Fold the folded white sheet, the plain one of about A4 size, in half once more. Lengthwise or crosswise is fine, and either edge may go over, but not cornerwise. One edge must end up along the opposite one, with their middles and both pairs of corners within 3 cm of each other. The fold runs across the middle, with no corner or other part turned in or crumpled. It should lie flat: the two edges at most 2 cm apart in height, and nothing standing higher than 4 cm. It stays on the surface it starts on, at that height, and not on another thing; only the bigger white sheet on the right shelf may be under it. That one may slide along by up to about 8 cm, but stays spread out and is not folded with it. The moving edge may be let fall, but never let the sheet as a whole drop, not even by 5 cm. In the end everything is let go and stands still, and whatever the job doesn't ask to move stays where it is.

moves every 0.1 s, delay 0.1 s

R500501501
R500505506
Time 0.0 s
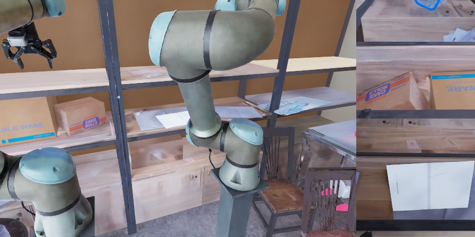C523 R539536515482588545406498465087 L370539453484590542406499467088

R500511512501500500500
R499518518
R497523523502499499500
R494529527502499499500
R491534529503499499500
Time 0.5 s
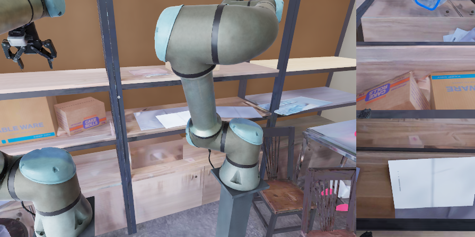C523 R539542522482587546407499464087 L370539453484590542406499467088

R488539529503500500500
R485543529504499500500
R481546527504499501500
R477548523504499501500
R473549518504499501500
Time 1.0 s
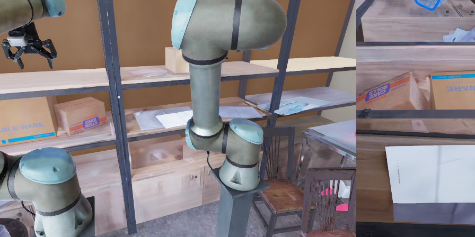C523 R533560535481584551407502463087 L370539453484590542406499467088

R470550513505499501500
R468550507505499501500
R467548501505499502500
R466545496504499502500
R467541491504499503500
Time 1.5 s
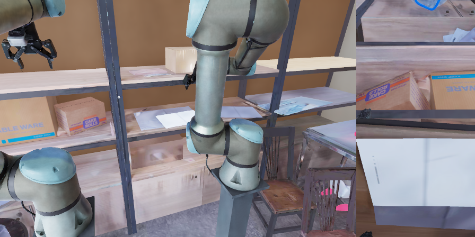C523 R519582539479579557408502462087 L370539453484590542406499467088

R469538487504499503500
R472534483504499503500
R474529482504499502500
R478524481503499502500
R482519482503499502500
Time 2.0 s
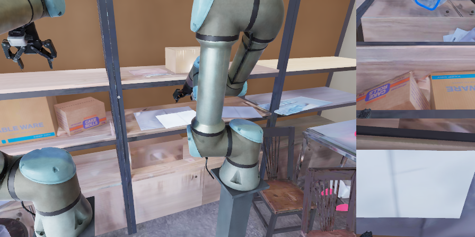C523 R506597533475575562408501461087 L370539453484590542406499467088

R486515484502499502500
R489511488
R493507493501499501500
R497503497
hold
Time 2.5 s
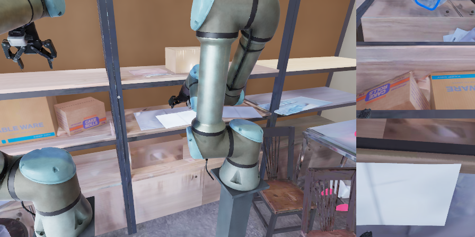C523 R501603527472572563409500459087 L370539453484590542406499467088

hold
hold
hold
R496503503501500501460
R492507506502500501460
R489510509503500502460
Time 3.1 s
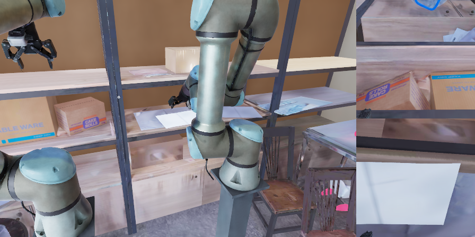C523 R500603527471571564409500459078 L370539453484590542406499467088

R489509509504500501460
R493506507503500501471
R492506506503500501478
R492506508503501502493
R489509510503500502500
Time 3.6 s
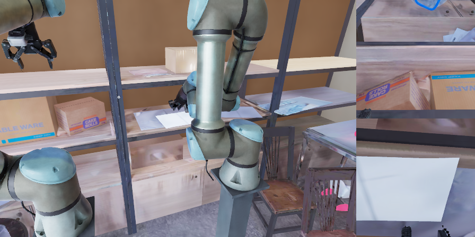C523 R496607531470568567409500459024 L370539453484590542406499467088

R489509510503500501500
R493506506
R493506506503500501500
R493506507503500502500
R489510510504500502500
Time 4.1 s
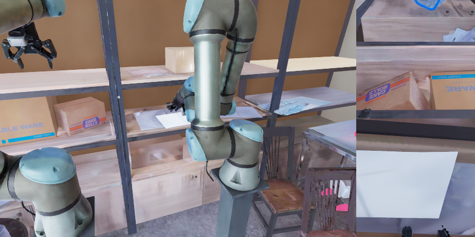C523 R492610534469564570409500459024 L370539453484590542406499467088

R488509510503500502500
R492506507
R493506506502500501500
R492507507503500501500
R489510509504500501500
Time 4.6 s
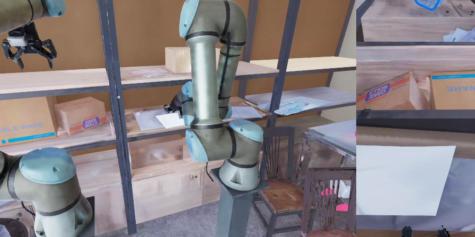C523 R488613537467560573409500459024 L370539453484590542406499467088

R489509510504500502500
R493506506
R493506507502500501500
R492507507503500501500
R489510510504500502500
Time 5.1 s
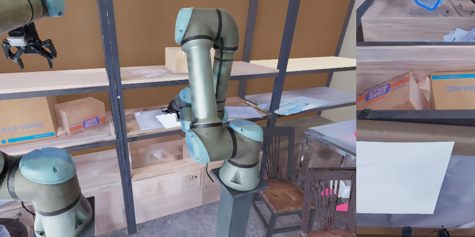C523 R485617541466556576409500459024 L370539453484590542406499467088

R490510509504500502500
R493506506
R493507506502500501500
R492507507503500501500
R490510510504500502500
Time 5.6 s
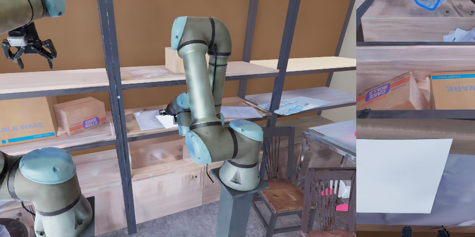C523 R481620544465552578409500459024 L370539453484590542406499467088

R490509509504500501500
R493507506
R493507505502500501500
R495507506
R493508507502500502500
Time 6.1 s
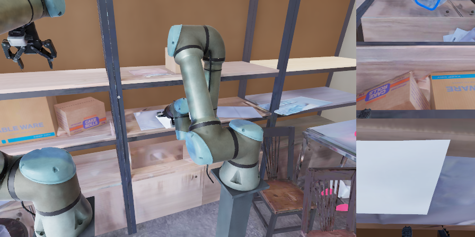C523 R478624548464548580409500459024 L370539453484590542406499467088

R494506507502500501500
R494506506503500501500
R495506505
R495505504
R496504503501500501500
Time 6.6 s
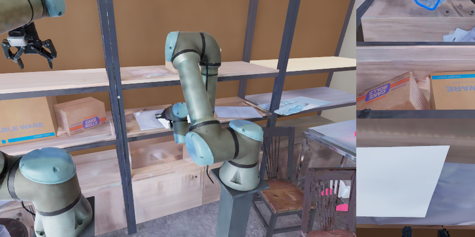C523 R475627550464544582409500459024 L370539453484590542406499467088

R497504504
R497504503502500501500
R497504504
R497504503
R498503503501500501500
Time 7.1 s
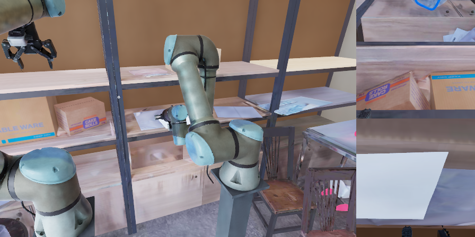C523 R474628552463543583409500459024 L370539453484590542406499467088

R498503502
R498503502
R498502502
R498502502501500500500
R498502502
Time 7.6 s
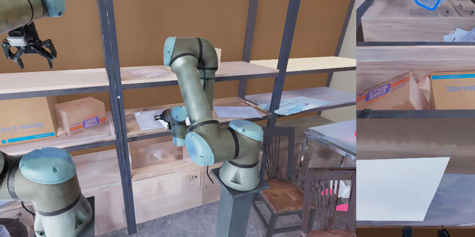C523 R473629553463541583409500459024 L370539453484590542406499467088

R498503502
R498502501
R498503501501500500500
R498502501
R498502502
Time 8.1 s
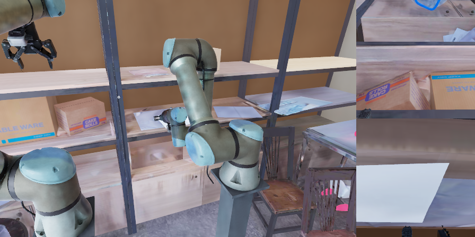C523 R473630553463541584409500459024 L370539453484590542406499467088

R499502502501500501500
R499502502
R499502501
hold
hold
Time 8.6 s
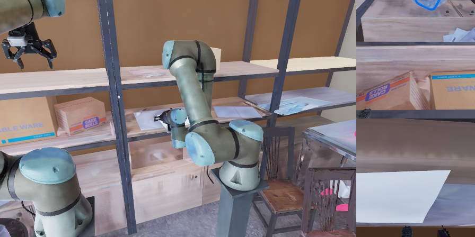C523 R472631554462539584409500459024 L370539453484590542406499467088

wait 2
R500502500
R500503500
R500503501
R500503501
R500502501
R501503500
R501502500
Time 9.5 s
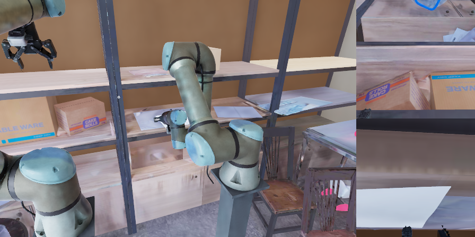C523 R472632554463539584409500459024 L370539453484590542406499467088

R501503500
R500503500
R500503501
R500503500
R500502500
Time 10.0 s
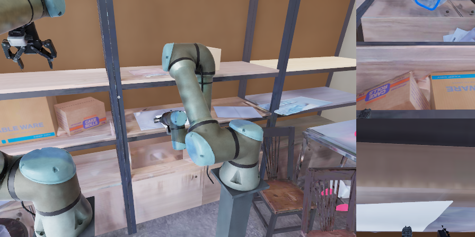C523 R472634554463539584409500459024 L370539453484590542406499467088

R501502500500500500475
R500501500500500500475
R500500500500500500476
R500500500500500500492
R500500500500500500492
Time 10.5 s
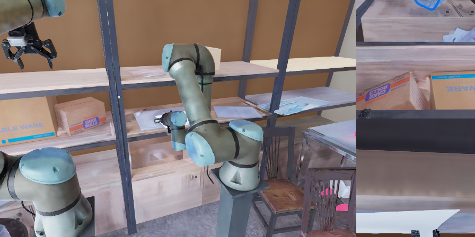C523 R472634554463539584409500459008 L370539453484590542406499467088

R500500500500500500492
R501496501499500503492
R501493501498500505492
R502487501496500509492
R502484501495500511492
R503482501494500513492
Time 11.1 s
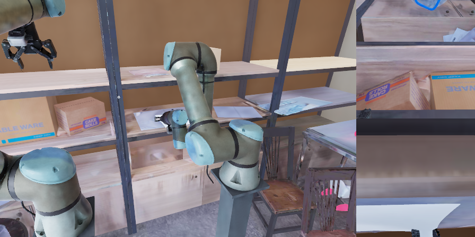C523 R473632554460539583409492459008 L370539453484590542406499467088

R502487501496500510492
R503487501496500509492
R504486502496500510492
R506483503494500512492
R504487502496500510492
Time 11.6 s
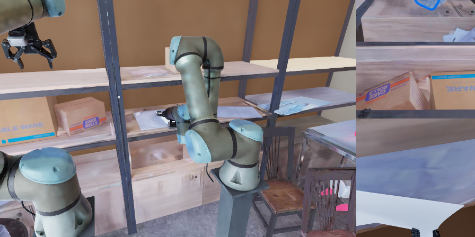C523 R474625555453538580412474461008 L370539453484590542406499467088

R505487502496500510492
R505487502496500511492
R508484504494500512492
R505488503495500509492
R507488503496500509492
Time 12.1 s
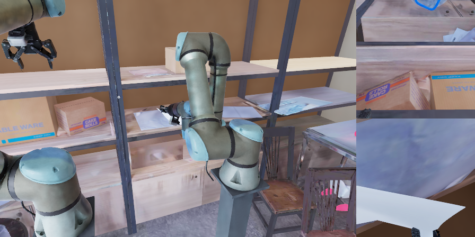C523 R476620556447535577418456463008 L370539453484590542406499467088

R507488503496500511492
R510485504495500513492
R507488503496500510492
R507490503496500509492
R508490504495500510492
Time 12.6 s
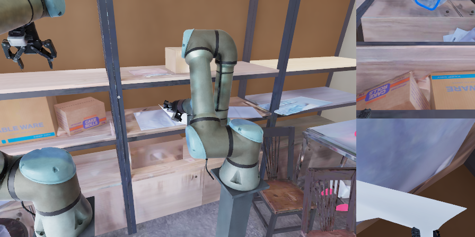C523 R480615558441532575426441467008 L370539453484590542406499467088

R511487505494500512492
R508489504496500510492
R509490504496500509492
R509490505496500510492
R513490506494500512492
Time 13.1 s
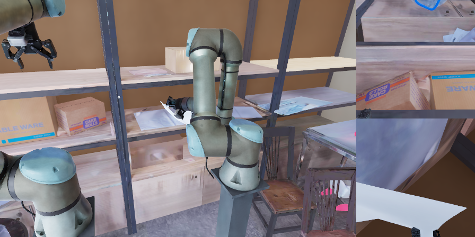C523 R483610559437527572436428472008 L370539453484590542406499467088

R509491504496500510492
R510493504496500510492
R510493505496500510492
R514492507494500512492
R510494505495500509492
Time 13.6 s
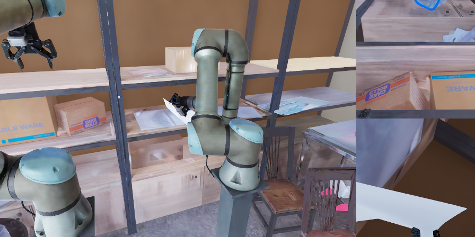C523 R488606562433521571450417477008 L370539453484590542406499467088

R511495505495500510492
R511495505496500510492
R515494507495500513492
R511495505496500509492
R511497505495500510492
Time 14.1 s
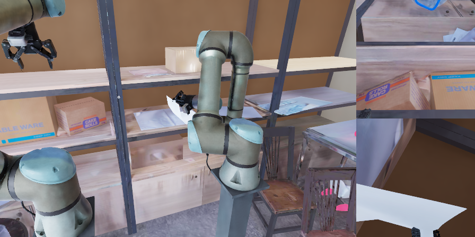C523 R494604564429515569464408484008 L370539453484590542406499467088

R512497505495500510492
R515496507494500513492
R512497505496500509492
R511498505496500509492
R512499505496500510492
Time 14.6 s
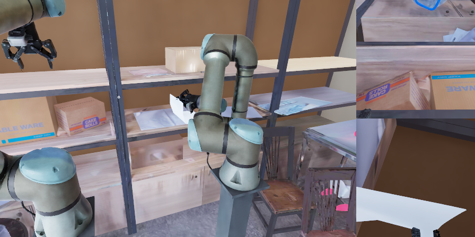C523 R499602566428509568479403491008 L370539453484590542406499467088

R515499507494500513492
R512500505495500510492
R512500505495500509492
R513501506496500509492
R516501507495500511492
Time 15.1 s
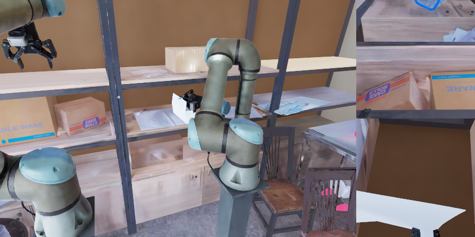C523 R504602569427502568495400498008 L370539453484590542406499467088

R512501506496500509492
R511502505496500509492
R512503506496500509492
R515504507495500510492
R512503505496500507492
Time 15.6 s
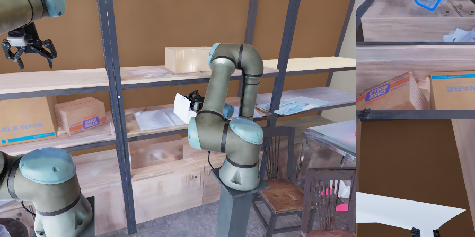C523 R510603571427496568510401504008 L370539453484590542406499467088

R511503505497500507492
R511504505497500507492
R513505506497500508492
R512505505497500506492
R511505504498500505492
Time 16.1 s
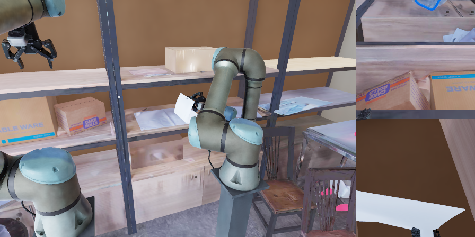C523 R516604574428491568521403510008 L370539453484590542406499467088

R509505504498500504492
R508505503498500504492
R507504503498500503492
R507504503498500503492
R506504503499500503492
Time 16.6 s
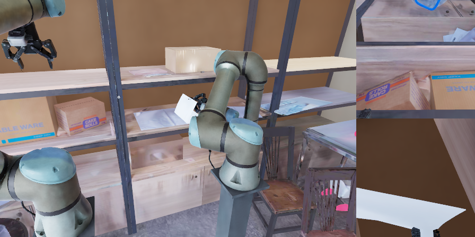C523 R519606575428488569527405512008 L370539453484590542406499467088

R505503502
R504503502499500502492
R504503502
R504504502
R504503501500500501492
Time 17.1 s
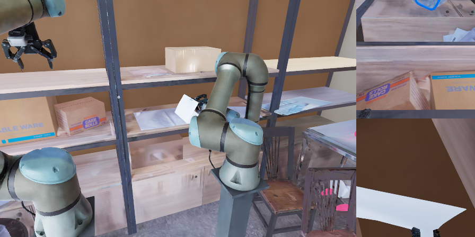C523 R522607576429487569530406514008 L370539453484590542406499467088

R504503501
R503502501499500502492
R503502501
R502502501
R503502502
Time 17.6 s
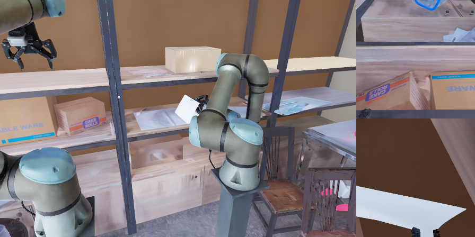C523 R523608577429486569532406515008 L370539453484590542406499467088

R502503501
R502502501500500501492
R502502501
R503502501
R503502501499500501492
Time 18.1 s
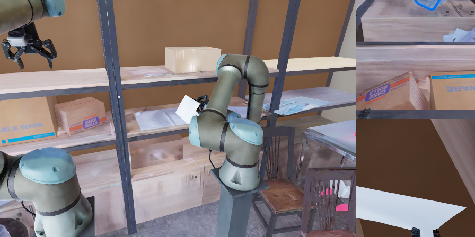C523 R524609577429486569533407515008 L370539453484590542406499467088

R502502501
R502502501
R502502501
R502502500
hold
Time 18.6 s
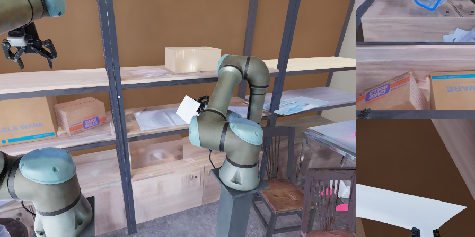C523 R525610578429486569534407515008 L370539453484590542406499467088

hold
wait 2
R500501500500500501540
R501501501500500501540
R502501501500501501540
R502502501500501500529
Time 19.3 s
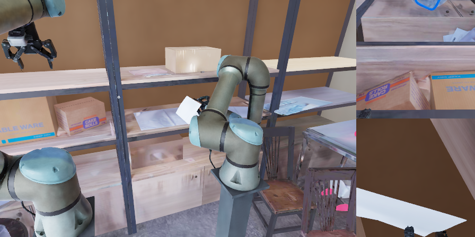C523 R525610578429485569534407515027 L370539453484590542406499467088

R506505498499501497517
R509508495497502494500
R512509492496502492500
R510506492497503492500
R510505491498502492500
